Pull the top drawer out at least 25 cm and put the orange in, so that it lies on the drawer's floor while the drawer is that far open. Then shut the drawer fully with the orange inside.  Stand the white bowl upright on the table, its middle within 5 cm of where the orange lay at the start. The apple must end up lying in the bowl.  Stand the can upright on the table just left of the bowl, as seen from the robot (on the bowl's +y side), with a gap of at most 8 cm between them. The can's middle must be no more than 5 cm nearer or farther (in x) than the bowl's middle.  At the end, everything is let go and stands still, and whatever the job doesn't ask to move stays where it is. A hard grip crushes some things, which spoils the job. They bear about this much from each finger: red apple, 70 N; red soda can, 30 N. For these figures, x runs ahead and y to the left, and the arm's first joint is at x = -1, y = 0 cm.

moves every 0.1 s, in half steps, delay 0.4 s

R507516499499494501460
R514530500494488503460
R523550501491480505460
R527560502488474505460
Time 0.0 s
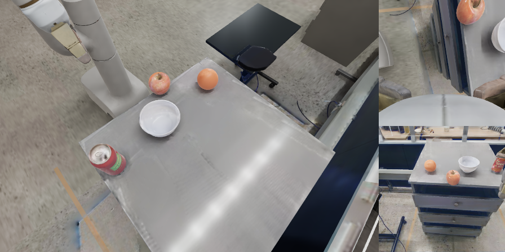C563 R423597359530595495446521582172e337559427

R530566502487470507460
R527568502486468508460
R527566502486466508461
R527562502487466507475
R525558501487468507490
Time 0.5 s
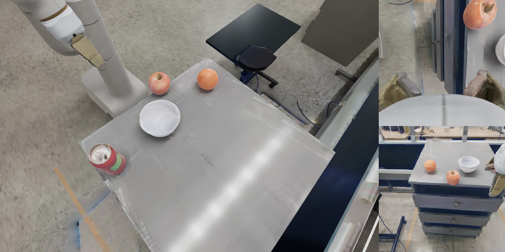C563 R429609359528596491431526567095e338559426

R525558501486468508500
R527558502487466509500
R528556504487466509500
R525554504487468507500
R525554504487468507500
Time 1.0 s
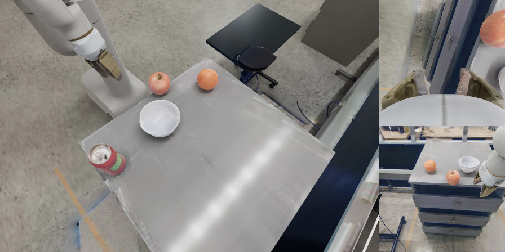C563 R435624359525596486413529540057e341559424

R524554502487468507500
R525554504487466507500
R524554502486466508500
R525554504486468508500
R527558505488466508500
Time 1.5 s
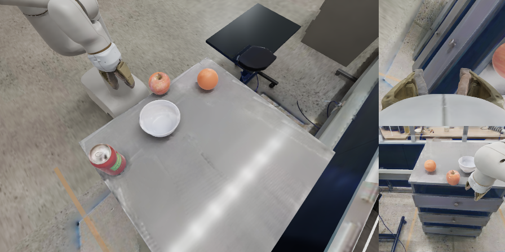C563 R442638359524595481404526509057e344560421

R528560504486464508500
R527560502486466508500
R527558505488468508500
R528562504488468508500
R531566504487466507500
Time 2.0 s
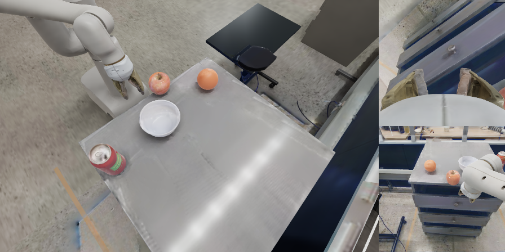C563 R448651359525594475405518476057e348562416

R530568505487468507500
R528566504488470508500
R528562504490472507500
R525556504491478505500
R520546504494484505500
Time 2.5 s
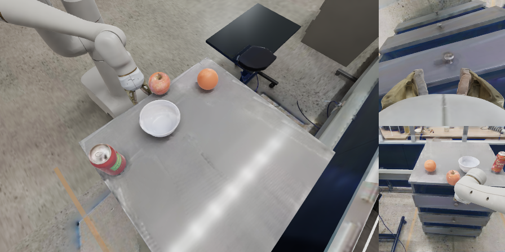C563 R455666359527592470415508448057e355564410

R513528505497490503500
R508522500
R507522496
R509524495
R506520495
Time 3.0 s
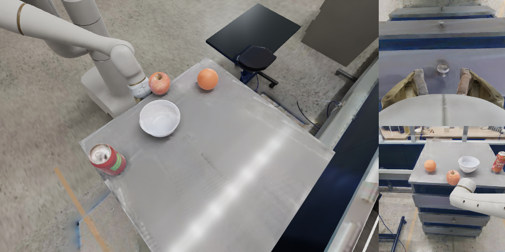C563 R461677360528591468425500433057e362567405

R504516496
R504512496
R504512496
R504512496
R504510496500498500500
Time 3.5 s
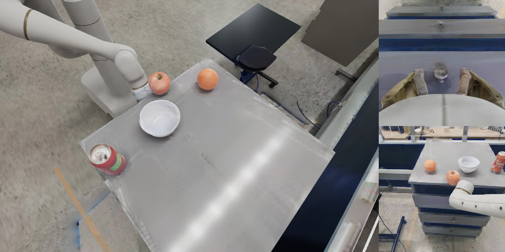C563 R462681359529591468426500433057e364568402

R504508496
R503504497500500500460
R501500499500500500460
R501500499500500500460
R501500499500500500477
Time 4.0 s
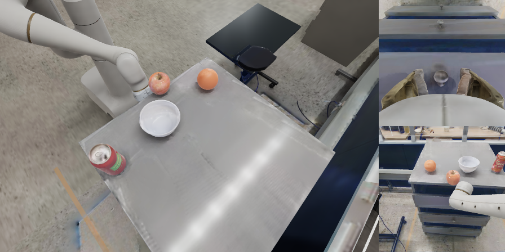C563 R463684358529591469426500432057e366569401

R503500500500500500480
R503500500500500500480
R503500500500500500480
hold
hold
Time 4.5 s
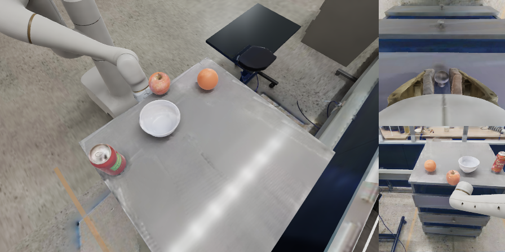C563 R463684358528591469426499432021e365569401

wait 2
R493500510
R484500521
R472500534
R465500541
R456500549
R450500558
R448500559
R449498556
R447498558
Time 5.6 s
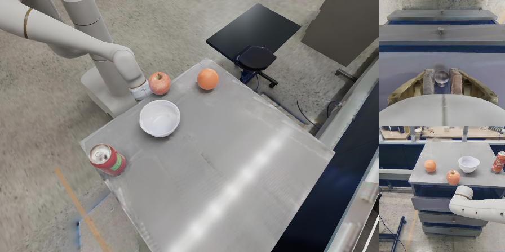C563 R456684365528590468426499432021e361567406

R449498556
R449498556
R449498556
R449500556
R450498555
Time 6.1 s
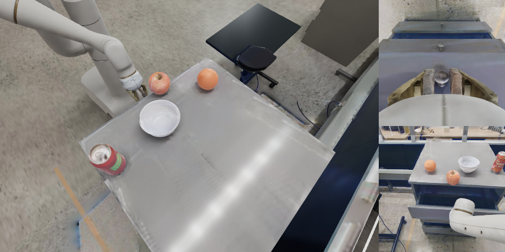C563 R444684379528591468426500432021e351562417

R449498556
R449498556
R453498549
R462498541
R469498531
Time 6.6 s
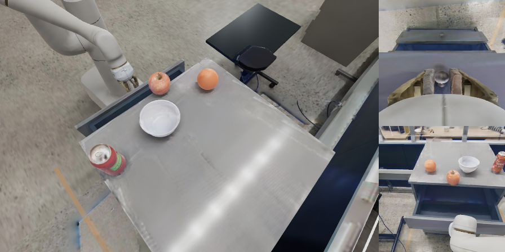C563 R431684392528591469426500432021e343558430

R481498518
R484500515
R482500516
R482500516
R485500514
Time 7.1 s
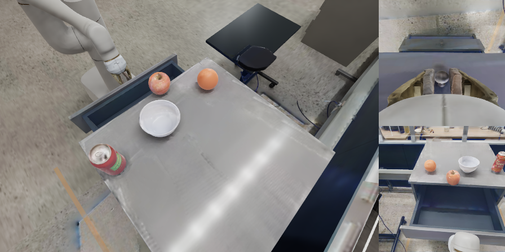C563 R423684402528591469426500432021e336557443

R488500511
R490500510
R490500510
R490500510
R490500510
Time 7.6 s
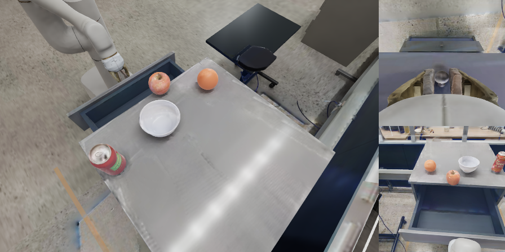C563 R420684405529591469426500432021e334556449

R493500507
R496500501
hold
hold
hold
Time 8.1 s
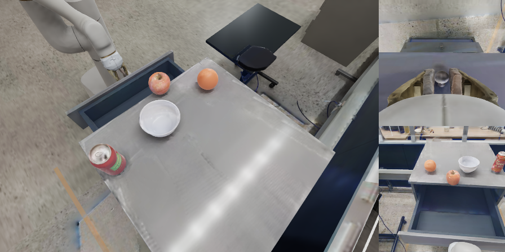C563 R418684407528591469426500432021e333556452

R497500500500500500526
R497500500500500500526
R497486500500500500521
R499472501500500500505
R500448500
R497434500
R504426496
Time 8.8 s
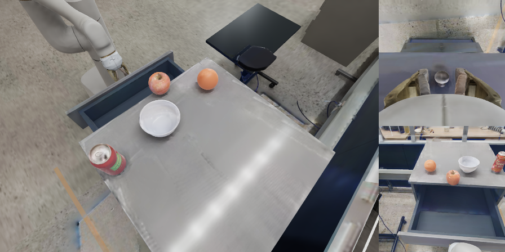C563 R417684407528591469427500432045e332556455

R512426495499500499500
R527432494499496499540
R541438492499496499540
R566440488500494497540
R581440484501492499533
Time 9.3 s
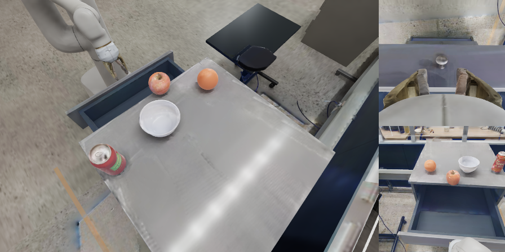C563 R418669407528591470427499432046e327557463

R580452486501492499521
R573466487501492499508
R561472487503494500500
R563472488503494500500
R566472485503494500500
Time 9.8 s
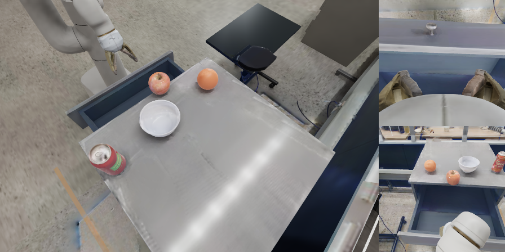C563 R433653404530590470431499428110e328557456

R564476487503494500500
R566478485503492500500
R568476485500492500500
R566478485500492500500
R566480488503494500500
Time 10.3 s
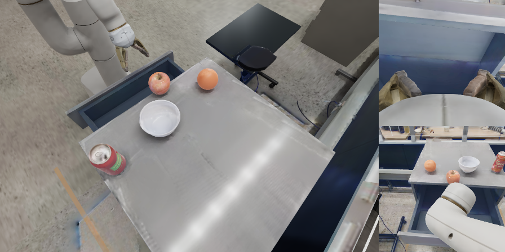C563 R448645400532591472434499425111e336557440

R568478485503494500500
R567480487503492500500
R567480484500492500500
R567478481500492500500
R567480484501492501500
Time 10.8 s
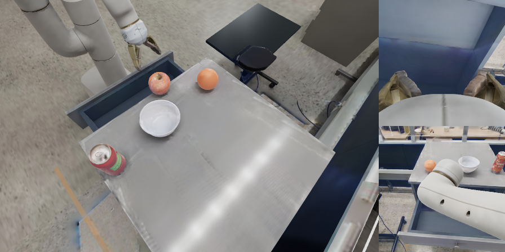C563 R464638396533590473438500421111e347559426

R567480481501492501500
R569478480503492500500
R564480478501494499500
R562480475500494500500
R560480471501492501500
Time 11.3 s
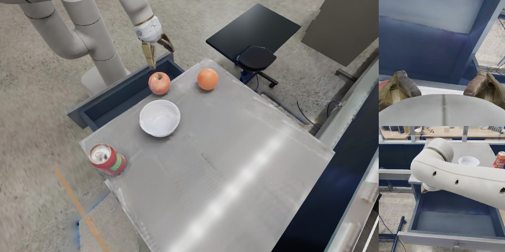C563 R479631390535591475444499417111e360562415

R562480470501492501500
R559482464
R559482461500494500500
R558482460501494499500
R551486464503496500500
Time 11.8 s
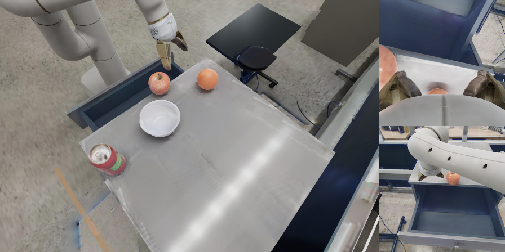C563 R494624383536591478449499414111e373566406

R542490469501496501500
R538494476
R523498487
R519498491
R517494486500498500500
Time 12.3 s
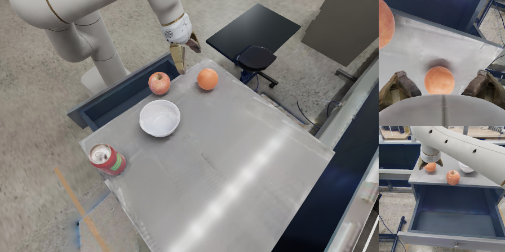C563 R506619373537591480452500412111e386570401

R520496487
R516500488
R513500493
R510498493
R510498493500498500500
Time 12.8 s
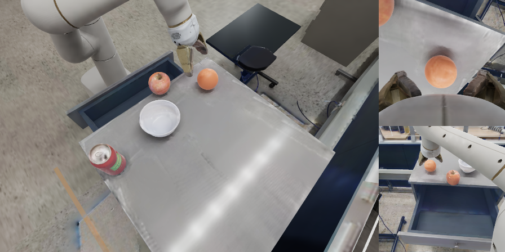C563 R510617369538591480453500412111e392572399

R510498493
R510500493e514496506
R509500497e512494508
R507498502
R504498504
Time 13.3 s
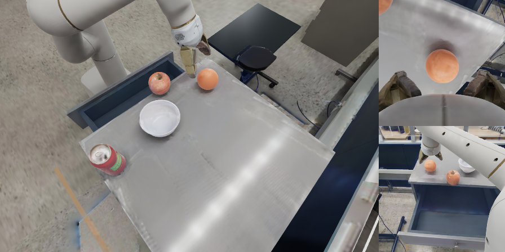C563 R513616367538590480454500411111e395573399

hold
hold
R510518499
R517536495
R522552491
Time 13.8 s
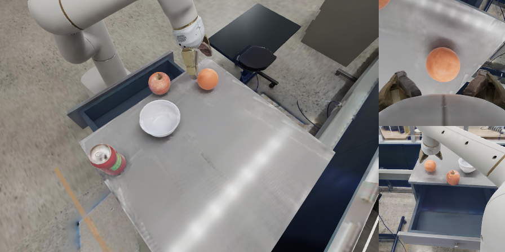C563 R514617366537591481454500411111e397573399

R522560488
R517554489
R513546491
R510530493
R506524495
R503514497499500501460
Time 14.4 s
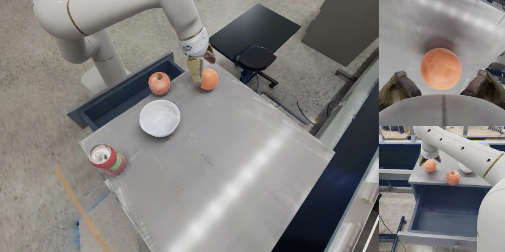C563 R519627365538590480454500411111e399575398

R500508497499500501460
R500504500500500500460
R500502500501500501460
R500502500501500501460
R500502500500500500460
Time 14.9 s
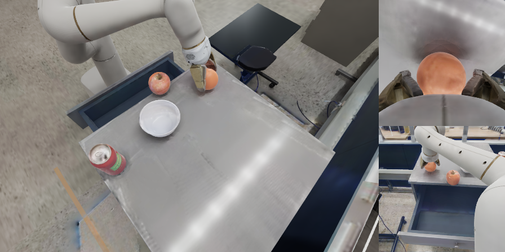C563 R520631364538590480454499411079e401577397

R500502500500500500460
R500502500500500500460
R499488501
R497474503
R496456504
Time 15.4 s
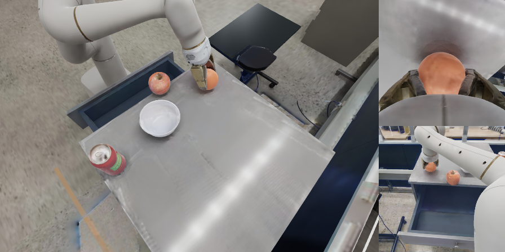C563 R520631364537591480454499411071e401577397

R496444504
R500458503
R503480503
R501492501
R500494500
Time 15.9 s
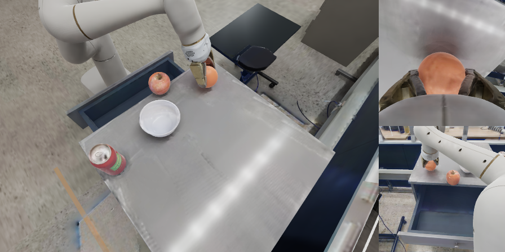C563 R519625364536591481454499411071e402576397

R500494500
R499494499
R499494499
R500496500
hold
hold
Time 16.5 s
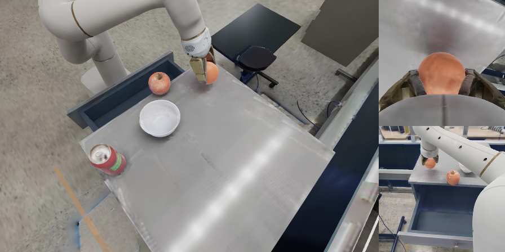C563 R519623364537591480454500411071e401576398

hold
R481502512
R461504526
R444500531500504500490
R437498532500506500490
R434500534500506500490
R432502536
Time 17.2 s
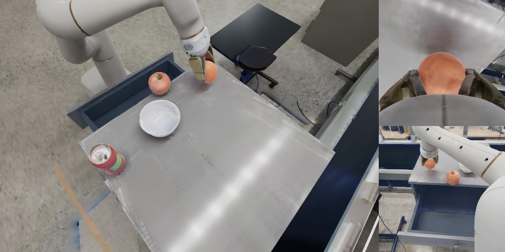C563 R516624367537591481455499411071e397574399

R435502533500506500490
R435506533500506500490
R437510535500506500490
R437510532500506500490
R440520529500506500490
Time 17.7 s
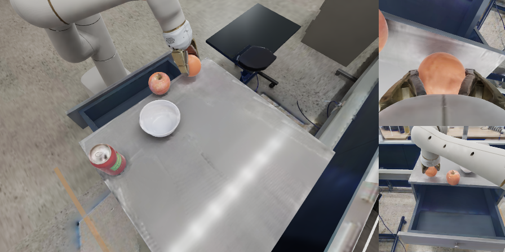C563 R501626377535591479450500413071e382568403

R441530525500506500490
R444544519499506501490
R450550514499508501490
R456558511500508500490
R460562510500506500490
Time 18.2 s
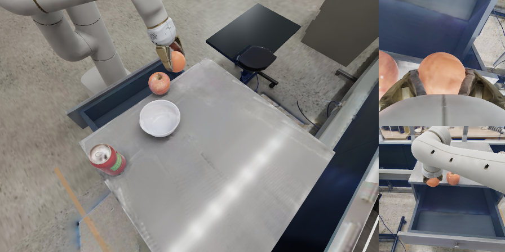C563 R487631385534591479446500416071e369564409

R460560507499506501490
R464562506499506501490
R466564507501506501490
R466566507501506501490
R466566504
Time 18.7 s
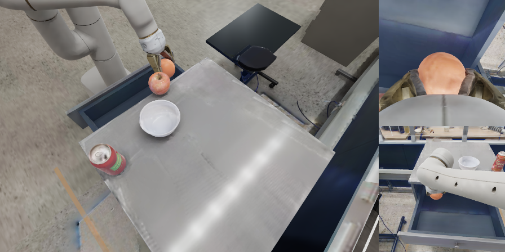C563 R476645389533591476441500419071e361562413

R467568506500504503490
R469566505500506503490
R470570506501506501490
R470572506
R470570506500504503490
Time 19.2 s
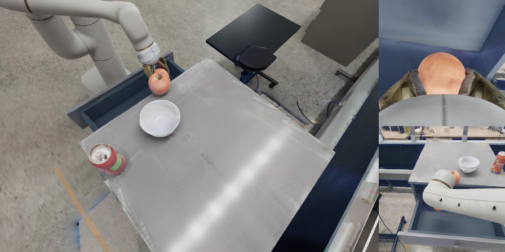C563 R469661390531592475438500422071e359562414

R472564505
R477556505501502501490
R480546505
R487528504
R491524503
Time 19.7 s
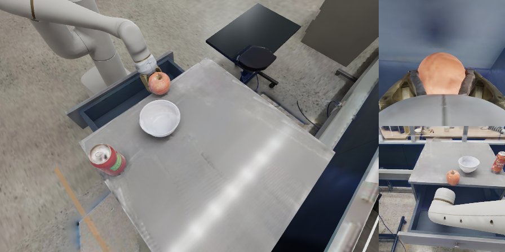C563 R462677392530592474434500425071e361563413

R494526503501502501490
R491528503
R496524504
R497520503
R498518504
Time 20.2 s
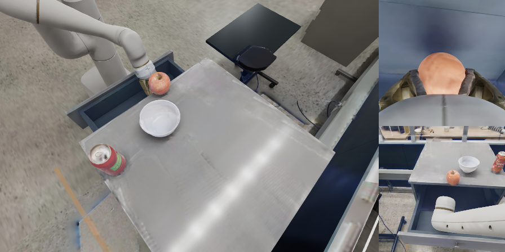C563 R460684392529592474433500426071e363564411

R496516504
R496516504
R497516503
R498512504
R498508504
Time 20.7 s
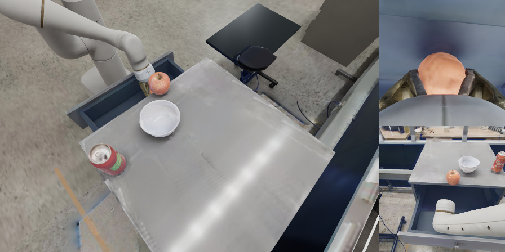C563 R459688392529592474433500426071e364565409

R498504504
R498504504
R498504504
R500504503
hold
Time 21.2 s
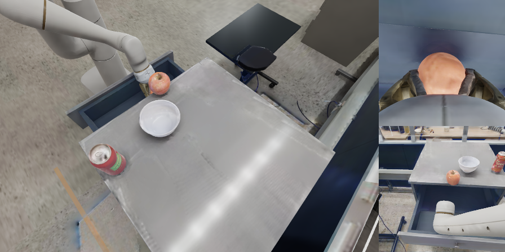C563 R458689392529592474433500426071e365565408

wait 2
R500500500500500500532
R500500500500500500532
R496488504500500500526
R493478507500500500507
R484454509
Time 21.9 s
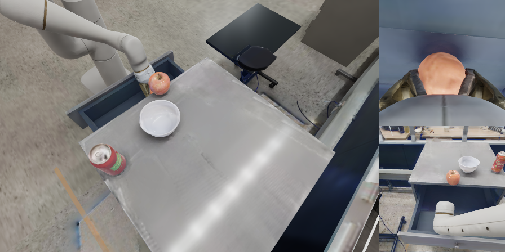C563 R459690392529592474433500426075e365565409

R476438512
R470432512497504497460
R466436513497506497460
R447430519496506498463
R434424526496506498482
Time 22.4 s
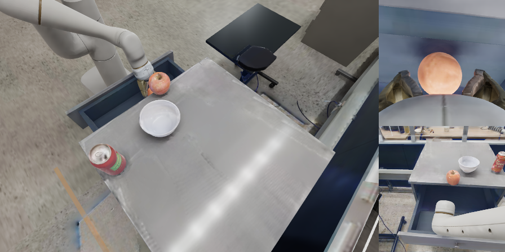C563 R456683396528593475434500425101e359563415

R434434523496506498493
R440450521496504498500
R440468523496504498500
R437478526496506498500
R434492526496506498500
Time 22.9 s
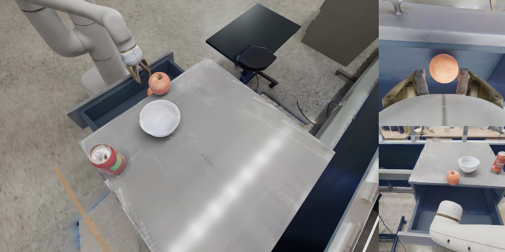C563 R444667403528592473431500428051e343558433

R434502523496504498500
R434516518496504498500
R437524515496504498500
R445538499
R454548486497504500500
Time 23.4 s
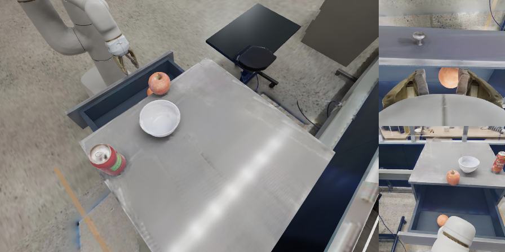C563 R429665410528592472429500430051e330557454

R473544476
R490534471
R505520473
R509512478
R513504482
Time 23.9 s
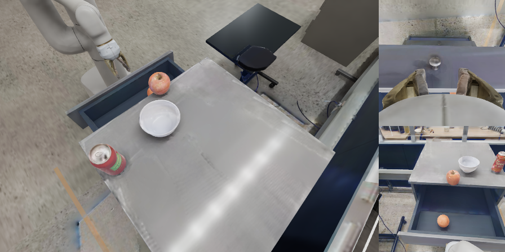C563 R418674410529590469427499431051e326558463

R513502485
R513502485
R516500482
R522500477
R527500470
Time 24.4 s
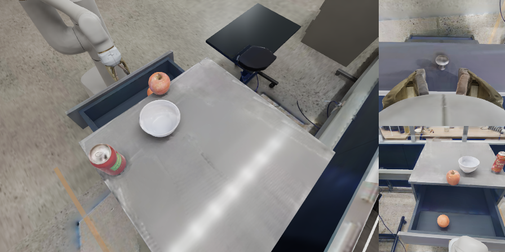C563 R420676405528591469427499431051e330557454

R532500464500502497500
R535502462
R543502455499502499500
R548502449
R551502447500500497500
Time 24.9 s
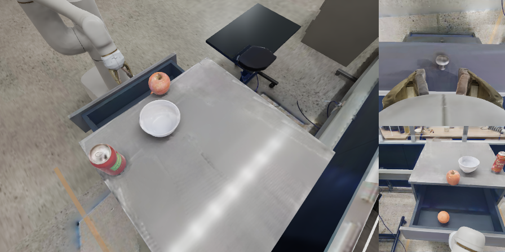C563 R425676398529590468427499432051e334557445

R551502447499500496500
R550502448
R551502447499500499500
R553502445497500497500
R551502447
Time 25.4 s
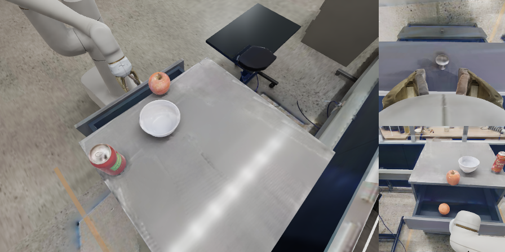C563 R437676386531589466427499432051e342558430

R550502448499500499500
R553502445497500497500
R551502447
R547502451499500499500
R538502459
